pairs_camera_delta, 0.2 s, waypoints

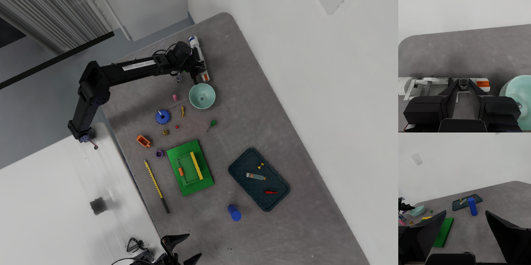R -23 409 717, 85 -50 18, 48 86 17, 86. L 17 -302 924, 70 -13 70, 29 95 -10, 20. Camera 936, 0 -11 -99

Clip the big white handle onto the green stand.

L: position x=-4 y=-1 z=-25 rotation rx=+0.1 ry=+0.2 rz=-0.1 grip=-20
